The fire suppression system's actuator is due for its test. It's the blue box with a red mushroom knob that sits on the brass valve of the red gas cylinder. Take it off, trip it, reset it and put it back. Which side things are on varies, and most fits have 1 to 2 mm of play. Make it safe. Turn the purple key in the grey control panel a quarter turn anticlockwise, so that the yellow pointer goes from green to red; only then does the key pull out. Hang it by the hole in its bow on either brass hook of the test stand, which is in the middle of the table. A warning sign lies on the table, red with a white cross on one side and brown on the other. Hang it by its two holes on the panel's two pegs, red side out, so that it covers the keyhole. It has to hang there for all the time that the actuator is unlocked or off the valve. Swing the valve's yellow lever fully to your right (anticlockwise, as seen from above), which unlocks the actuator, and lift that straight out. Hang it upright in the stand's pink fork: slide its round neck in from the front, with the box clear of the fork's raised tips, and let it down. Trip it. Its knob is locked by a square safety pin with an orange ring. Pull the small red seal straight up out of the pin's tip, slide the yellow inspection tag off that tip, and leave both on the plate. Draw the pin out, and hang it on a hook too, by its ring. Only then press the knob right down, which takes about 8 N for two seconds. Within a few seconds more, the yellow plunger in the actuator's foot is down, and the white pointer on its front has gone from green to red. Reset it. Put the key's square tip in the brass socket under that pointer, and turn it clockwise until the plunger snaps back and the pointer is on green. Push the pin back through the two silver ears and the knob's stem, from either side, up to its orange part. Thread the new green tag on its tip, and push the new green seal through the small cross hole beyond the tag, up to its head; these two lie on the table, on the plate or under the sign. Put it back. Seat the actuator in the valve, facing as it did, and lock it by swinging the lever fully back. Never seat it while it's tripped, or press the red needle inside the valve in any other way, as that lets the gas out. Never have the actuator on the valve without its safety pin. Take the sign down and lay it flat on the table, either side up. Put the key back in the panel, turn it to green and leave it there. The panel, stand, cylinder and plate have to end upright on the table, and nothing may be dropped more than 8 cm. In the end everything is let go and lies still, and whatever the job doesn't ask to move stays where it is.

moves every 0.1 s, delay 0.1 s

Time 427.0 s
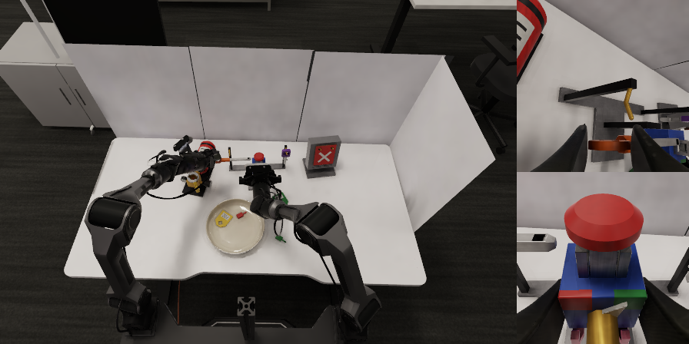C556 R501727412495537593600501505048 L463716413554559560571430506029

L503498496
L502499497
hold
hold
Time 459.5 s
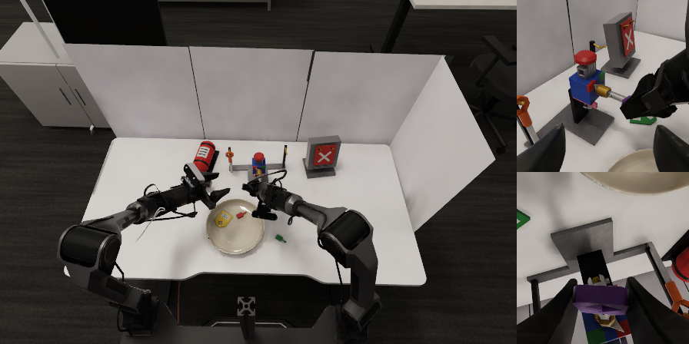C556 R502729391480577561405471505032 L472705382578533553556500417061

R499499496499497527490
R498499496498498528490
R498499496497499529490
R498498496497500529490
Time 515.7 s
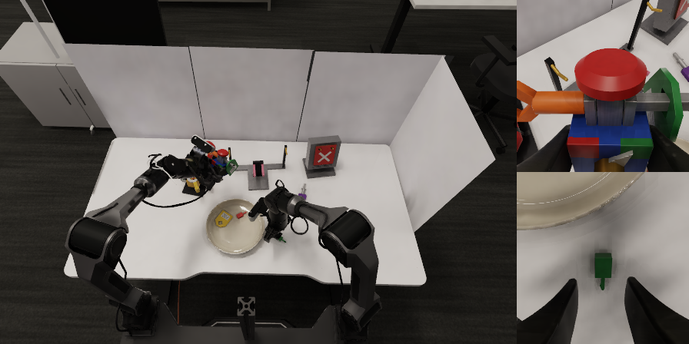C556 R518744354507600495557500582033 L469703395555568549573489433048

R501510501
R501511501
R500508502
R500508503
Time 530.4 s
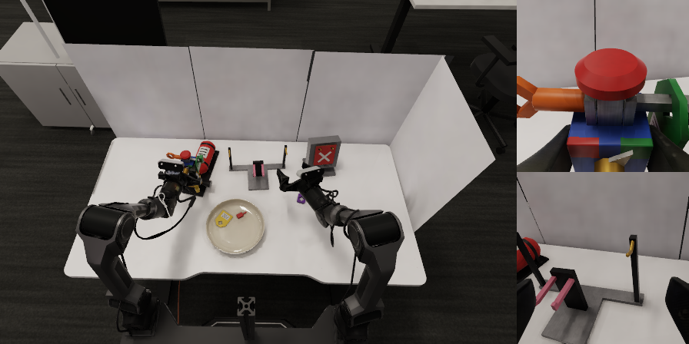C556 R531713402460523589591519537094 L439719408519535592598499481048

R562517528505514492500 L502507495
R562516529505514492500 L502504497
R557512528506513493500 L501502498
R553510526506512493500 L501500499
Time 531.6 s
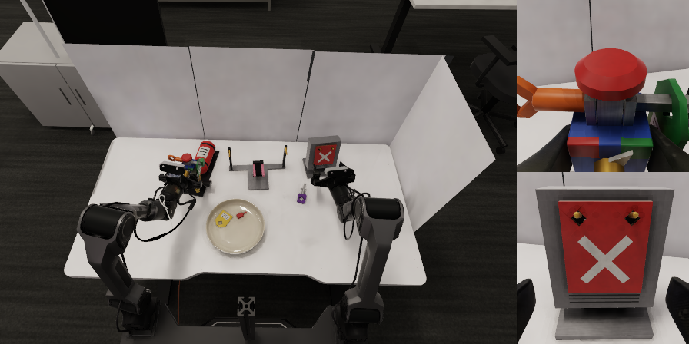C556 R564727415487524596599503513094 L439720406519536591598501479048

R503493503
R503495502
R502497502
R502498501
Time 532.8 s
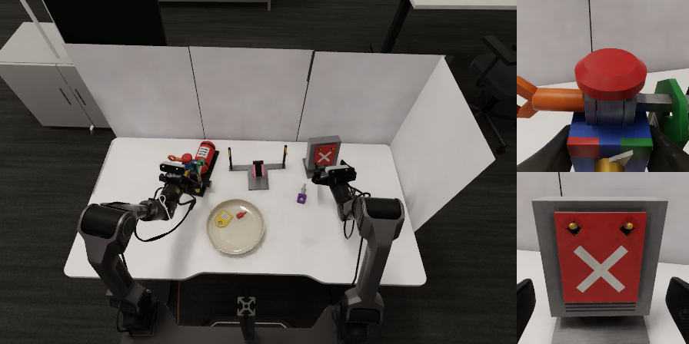C556 R565726416487522597599502512094 L440721406520536591598501478048

L498509500
L497510500
L497509501
L497510500
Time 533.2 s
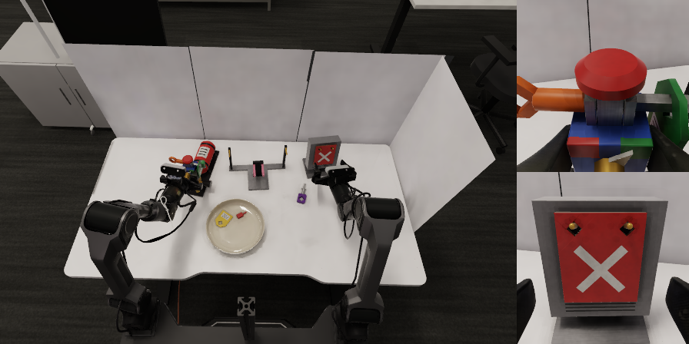C556 R565726416487522597599502512094 L440723406520536591598501478048

L498510500
L498509500
L498510500
L497511500
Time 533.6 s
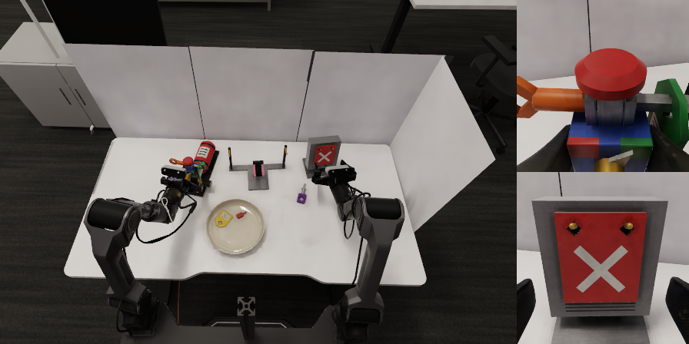C556 R565726416487522597599502512094 L440726406520535591598501478048

L497511500
L497508500
L497505500
L497504499
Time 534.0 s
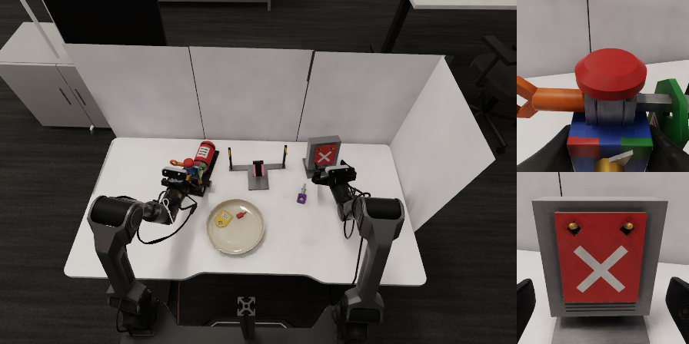C556 R565726416487522597599502512094 L440728406520535591598501478048

L497504500
L498504500
L498503500
L498503499
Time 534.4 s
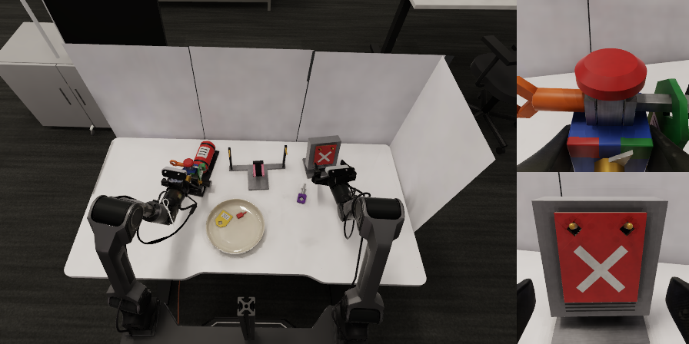C556 R565726416487522597599502512094 L440728406520535591598500478048

L498502499
L499502499
L499502499
L499502499
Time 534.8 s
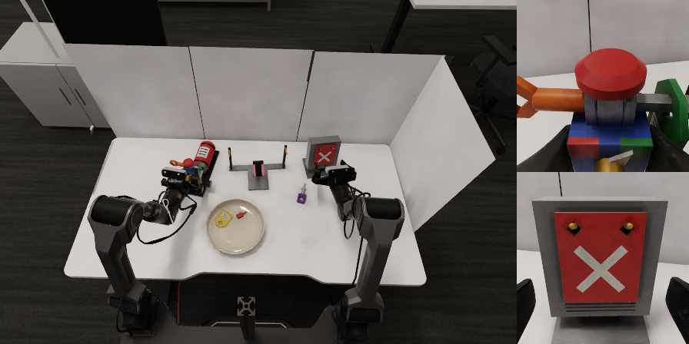C556 R565726416487522597599502512094 L440728406520535591598500478048

L499502499
L499502499
L499502499
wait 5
L499501500500499500514
L499501500500499500509
L500501500500500500505
L502500500
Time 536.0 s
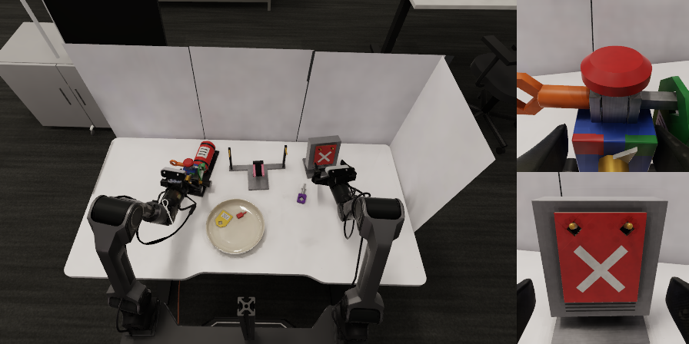C556 R565726416487522597599502512094 L439728406520535592598500479057

L503500500
L503500500
L502500501
hold
hold
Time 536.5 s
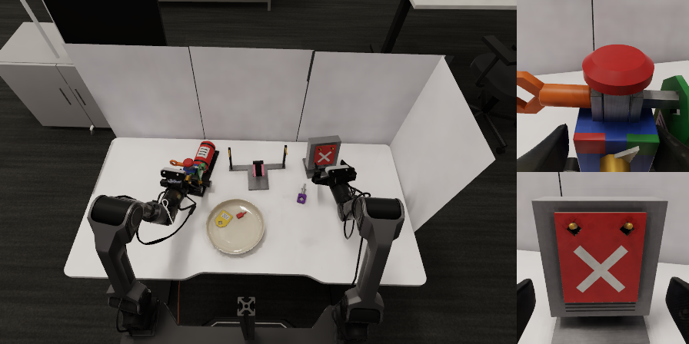C556 R565726416487522597599502512094 L439728406519535592598500479056

L500496490
L499492480
L498489472499499501500
L498485469498499502500
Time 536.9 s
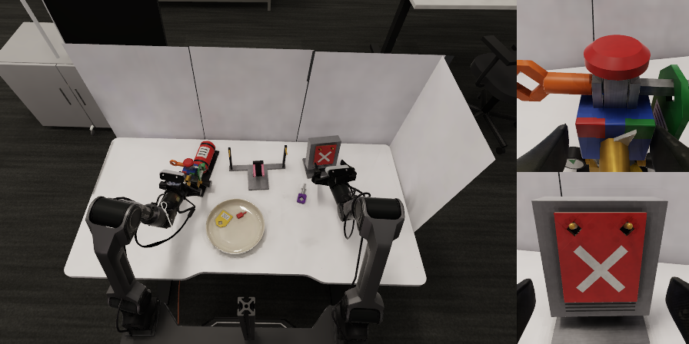C556 R565726416487522597599502512094 L438728402519536591598500479056

L504488466490498504479
L510494463481498505479
L519504470474501504488
L523512477471503501500
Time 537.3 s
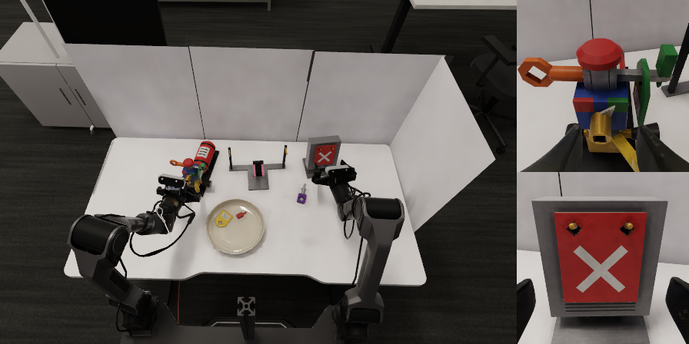C556 R565726416487522597599502512094 L439723392516546587598503480036

L519508488480503499500
L513502494490502498500
L507497498497501498500
L505495500
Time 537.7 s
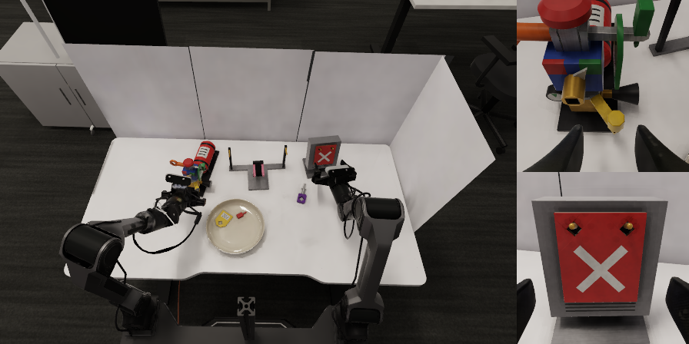C556 R565726416487522597599502512094 L443727387516564575598501479035

L505494501
L505494501
L504495501
L503497500
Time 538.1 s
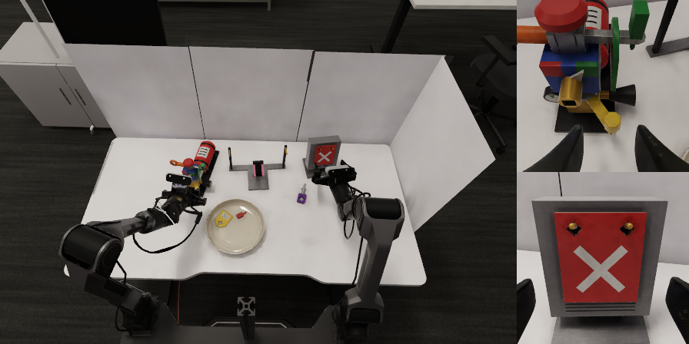C556 R565726416487522597599502512094 L444726387517563575598500478035

hold
hold
hold
hold
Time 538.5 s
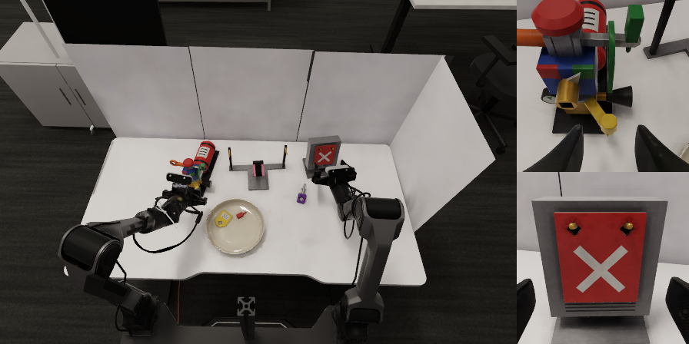C556 R565726416487522597599502512094 L445726387518563575597499478035

L500506506500500500495
L501513512500500500495
L501519516500500500493
L501522518501499500495
L496518515501499500492
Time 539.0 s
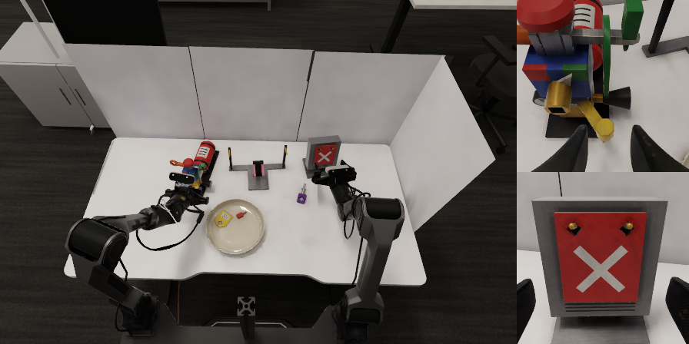C556 R565726416487522597599502512094 L446730390519564575597499477027

L492514511502499500494
L484509505501499500494
L480505502
L475505500
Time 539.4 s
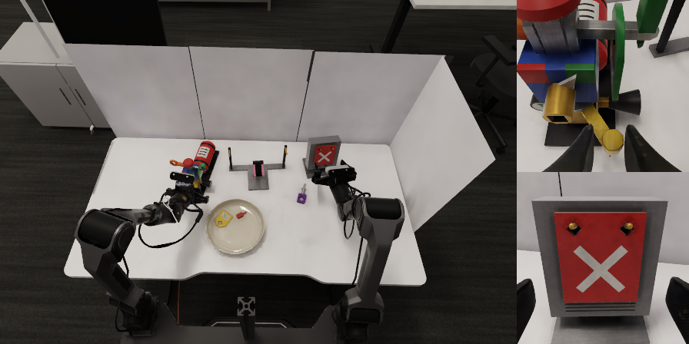C556 R565726416487522597599502512094 L444733393519563575597499477019

L471505500
L472503501
L474502502
L482502501
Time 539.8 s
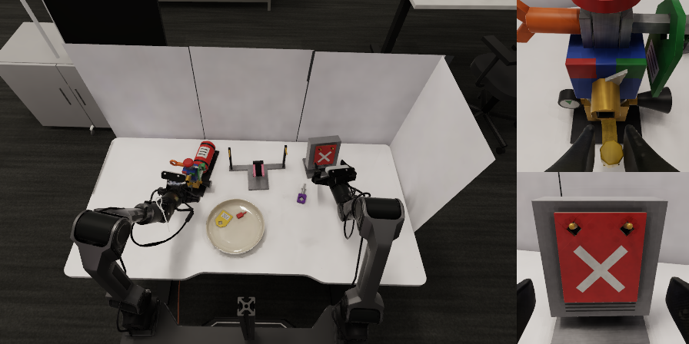C556 R565726416487522597599502512094 L437734394518563575597499478018

L485502503
L486502504
L486501506
L489502505
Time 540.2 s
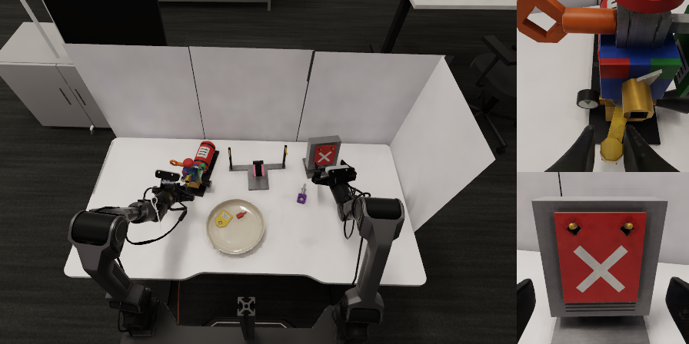C556 R565726416487522597599502512094 L432734395518563575597499477018

L490502505500500500500
L491503506
L491503506
L491503506
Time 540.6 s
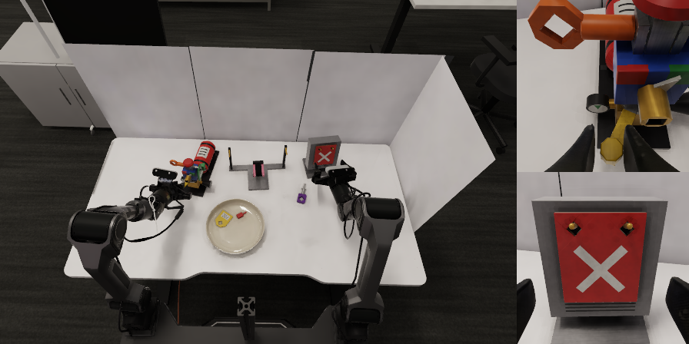C556 R565726416487522597599502512094 L430733397518563575597500476018

L491503506
L493503505
L495503503
L496503501
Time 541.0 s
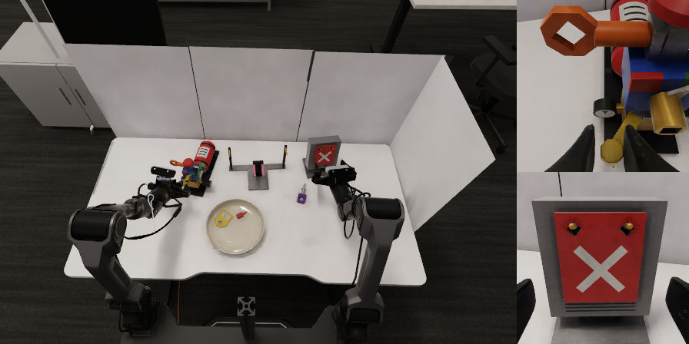C556 R565726416487522597599502512094 L429733399518563576597500476018

L496503501
L496503501
L497503500
L497503500
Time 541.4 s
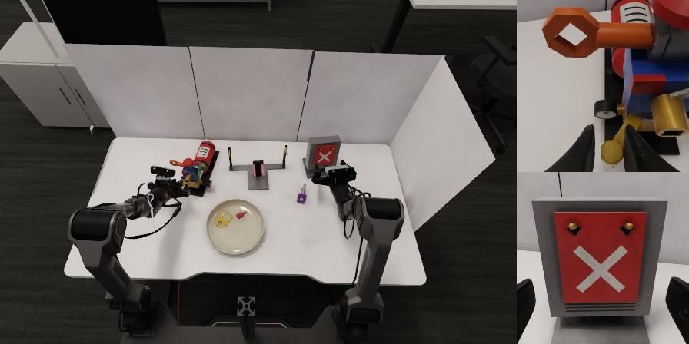C556 R565726416487522597599502512094 L428733399519563576597500476018

L497503500
L498502500
L498502499
L498502499
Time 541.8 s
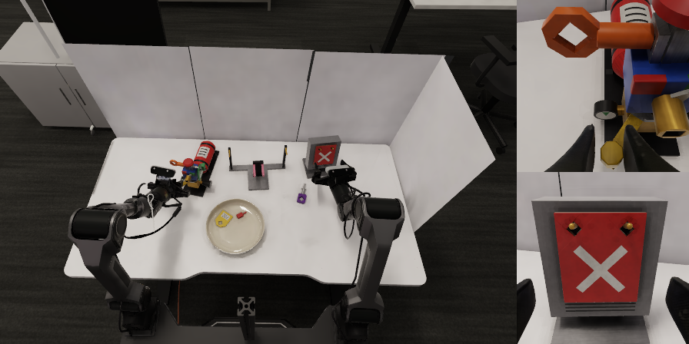C556 R565726416487522597599502512094 L428733399519563576597499476018

L498502499
L498502499
L498501499
L498501499
L498501499
L498501499
L500498494500500500509
L502494489500500500509
L502487483499500500510
L502479479500501500505
L503475476
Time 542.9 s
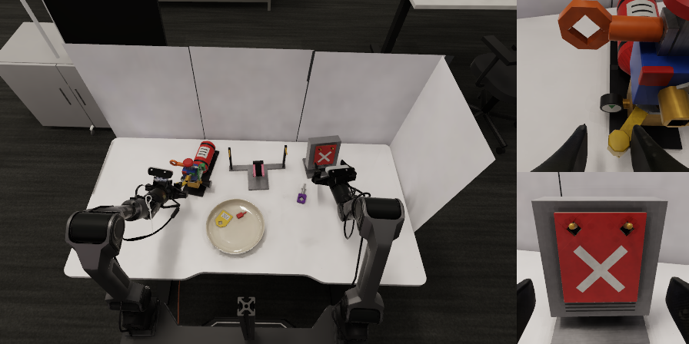C556 R565726416487522597599502512094 L426732397517564575598499479030

L504474475501503500500
L506477475500504500500
L506480475500504500500
L508487482500504500500
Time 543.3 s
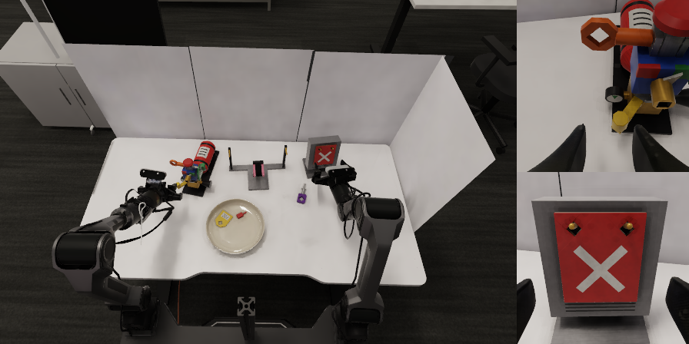C556 R565726416487522597599502512094 L424725390516563576598499480031

L509493489501503501500
L509496494501503501500
L509497496501503501500
L510496497501504500500
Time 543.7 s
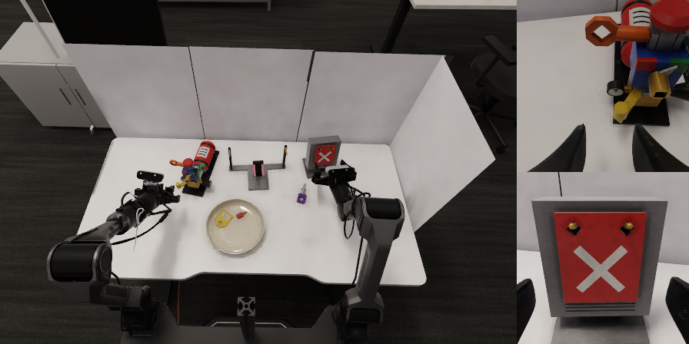C556 R565726416487522597599502512094 L423723387515564575598499481031

L510496497501504500500
L509497497501503500500
L507498498
L504499499
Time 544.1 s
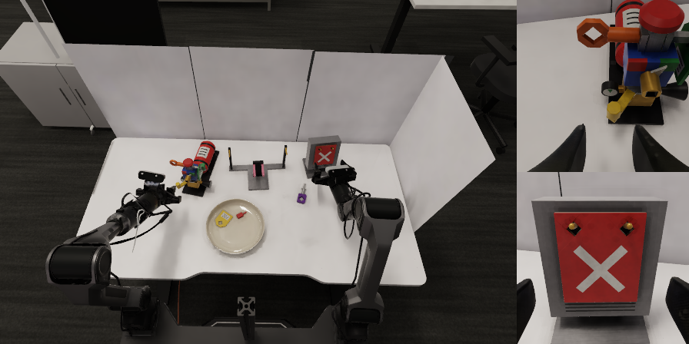C556 R565726416487522597599502512094 L425722386517563575598499479031

hold
hold
hold
R497500507
R495501514
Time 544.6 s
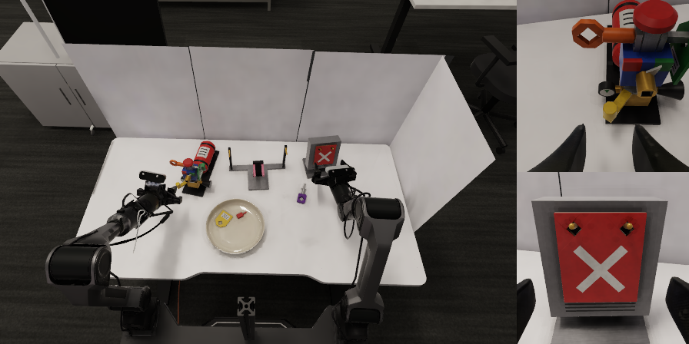C556 R565726416487522597599502512094 L425722386517563575598499478031

R494501520
R494506519
R494509514
R495510511
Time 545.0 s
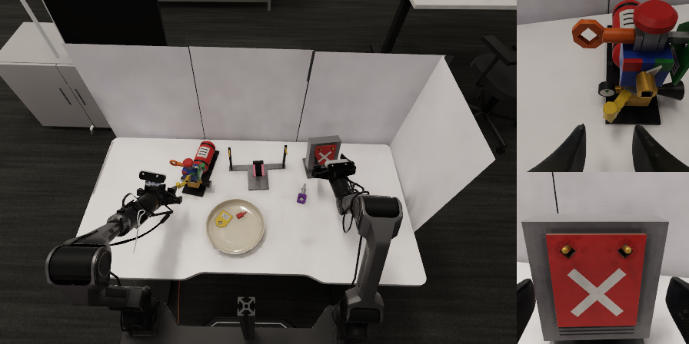C556 R565724422488520597599502512094 L425722386517563575598499478031

R495509510
R495509510
R495509507
R495509507
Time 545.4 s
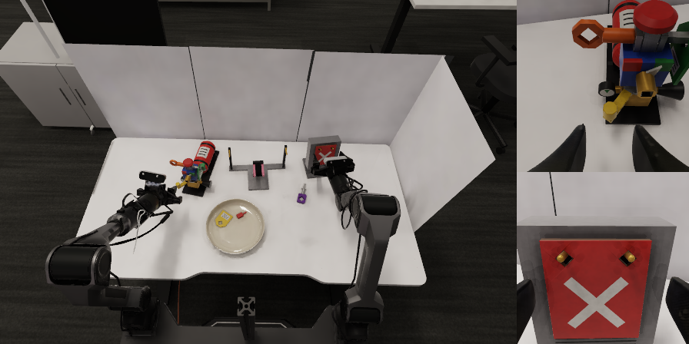C556 R565724425488520597599501512094 L425722386517563575598499478031

R495509508
R495509508
R495509505
R495508502
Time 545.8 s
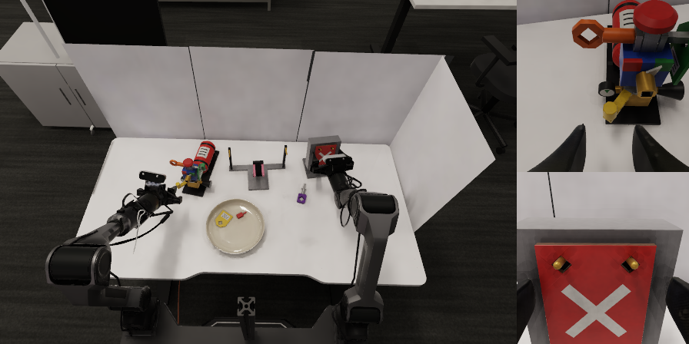C556 R565725427488520597599501512094 L425722386517563575598499478031

R496508501
R496507501
R496507501
R496508501
R497506500
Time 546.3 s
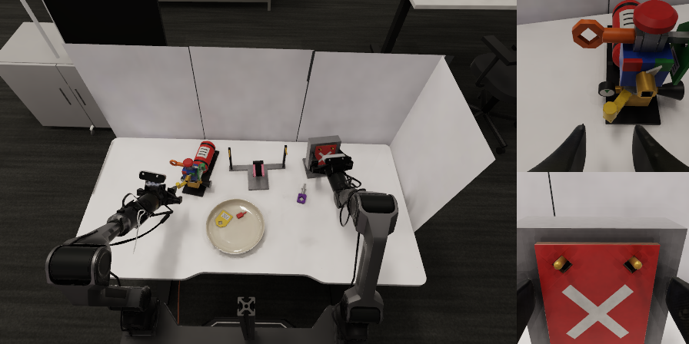C556 R564726428488521597599501512094 L425722386517563575598499478031

R498504500
hold
hold
hold
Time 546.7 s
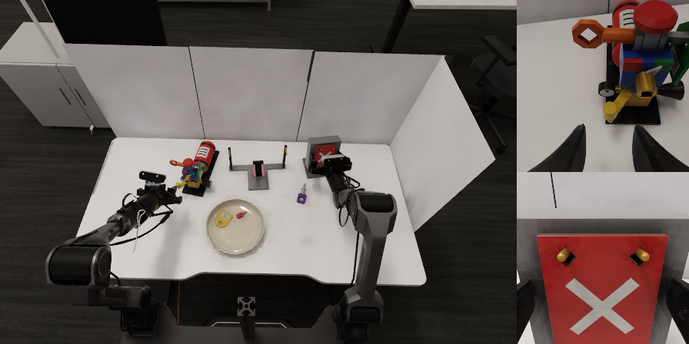C556 R563727427488522597599502512094 L425722386517563575598499478031

hold
R500500500500500499478
R500500500500500499478
R500500500500500499488
R500500500500500500495
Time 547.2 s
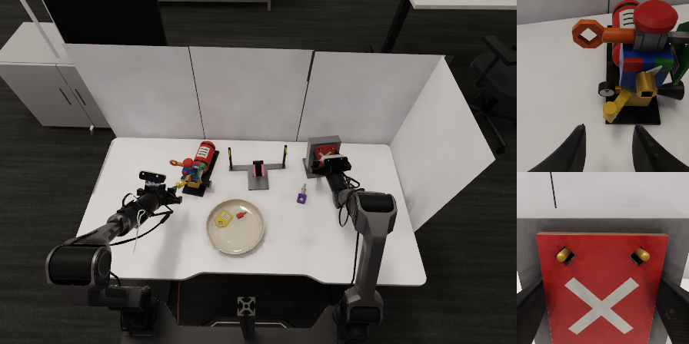C556 R564727428488522597599502512078 L425722386517563575598499478031

R500500500500500500495
R500499500500500500495
R500500500500500500505
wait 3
R502496495498499499500
R505493490495499499500
R506492482492500499500
R505490476491500499500
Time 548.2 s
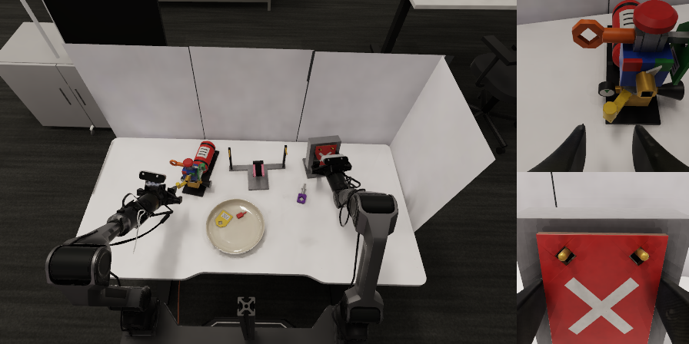C556 R564726426488525596599502512078 L425722386517563575598499478031

R505497465486502498500
R504505456480504498500
R503518447471505496500
R501526442464506496500
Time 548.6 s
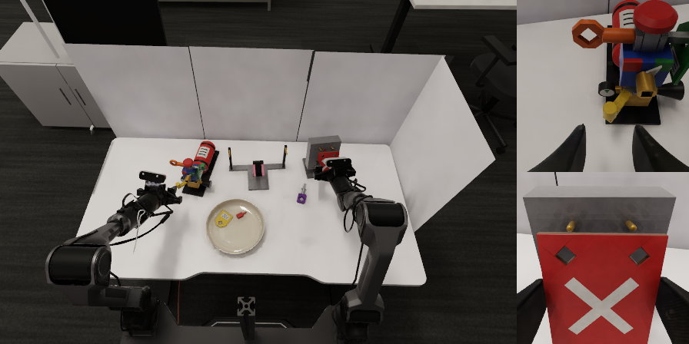C556 R565726415491542590600501510078 L425722386517563575598499478031

R501531438461506496500
R502533436459506496500
R502534434459505496500
R502533433458504497500
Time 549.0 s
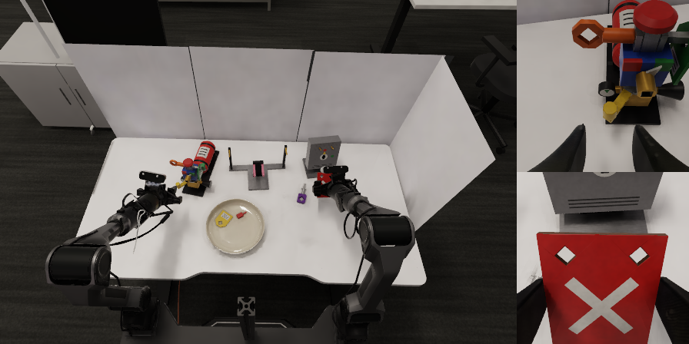C556 R564736396498576565600500503078 L425722386517563575598499478031

R501529434459503498500
R501525437460502498500
R501522445465501499500
R502522452469500499500
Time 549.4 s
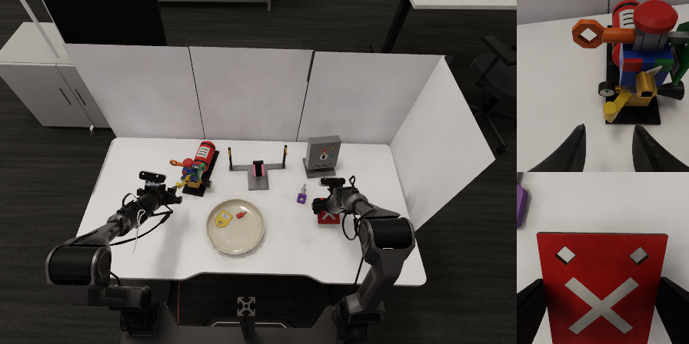C556 R564745375500597525600500499078 L425722386517563575598499478031

R501521466478500500500
R501519478486500500500
R501518489493500500500
R501518494496500500500
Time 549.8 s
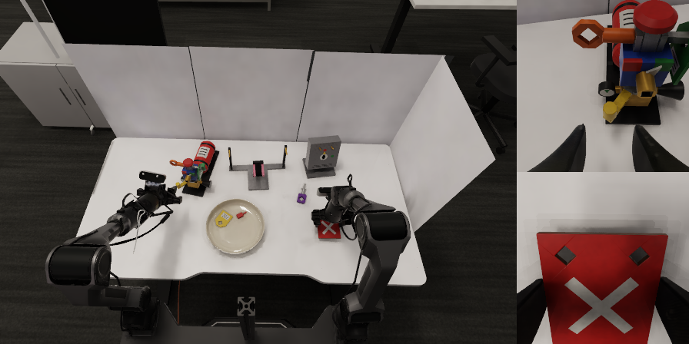C556 R563751365500600502600500499078 L425722386517563575598499478031

R501513497
R501508499
R501504499
R501502499
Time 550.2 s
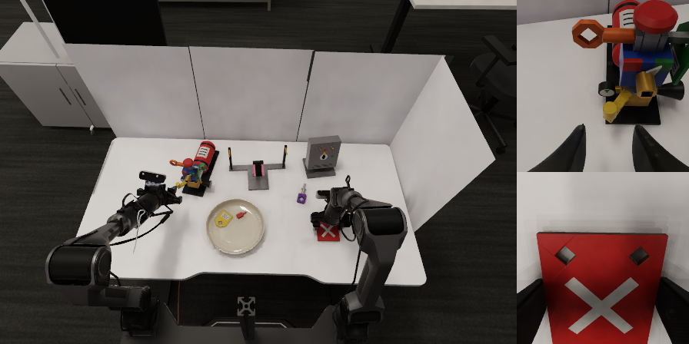C556 R563754364500600499600500499078 L425722386517563575598499478031

R501502499
R502502499
R502502498
R501502498
R501502498
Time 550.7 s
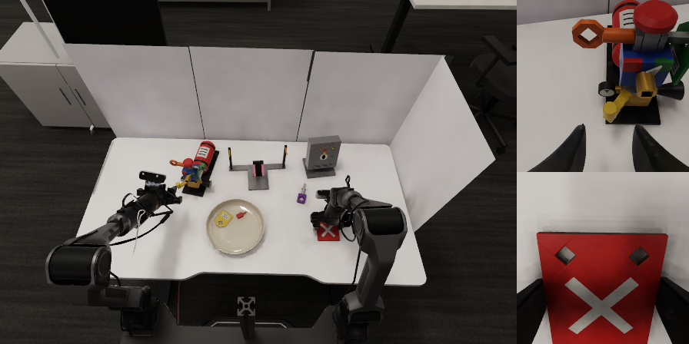C556 R563754365500600500600500500078 L425722386517563575598499478031

R501501498
hold
hold
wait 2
R501500500500500499516
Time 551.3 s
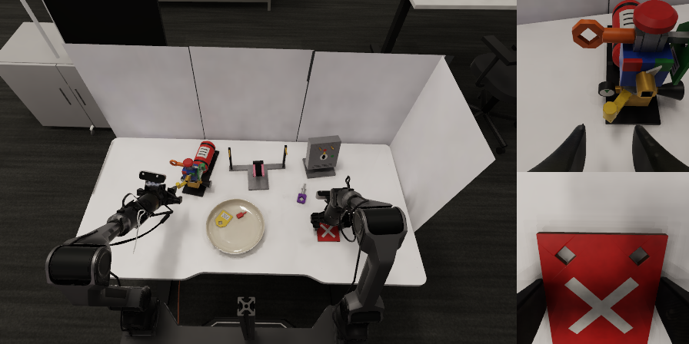C556 R563754364500600499600500499078 L425722386517563575598499478031

R501500500500500499516
R500500500500500500510
hold
hold
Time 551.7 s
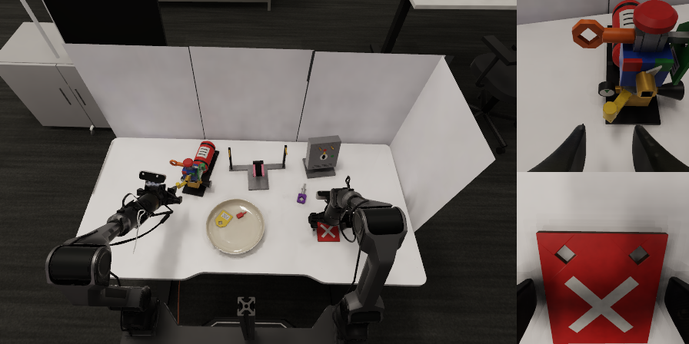C556 R563755364500600499600500499093 L425722386517563575598499478031

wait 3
R500489500
R500479500501501500500
R494474506508501503493
R488472512516502506492
R481479521525503509482
R476487527533504510486
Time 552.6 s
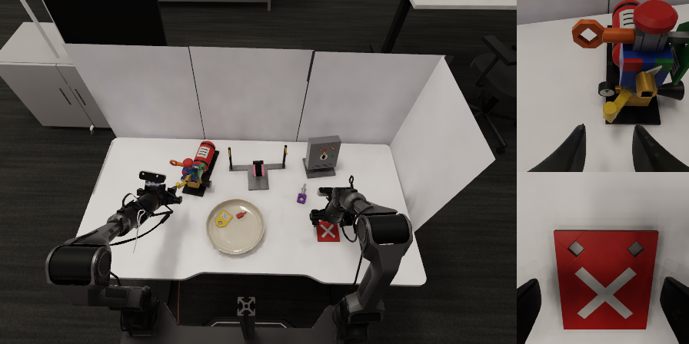C556 R562748366497600509600503497082 L425722386517563575598499478031

R473491533537505508478
R471491536539506505484
R471489537539509500485
R472488536538512496492
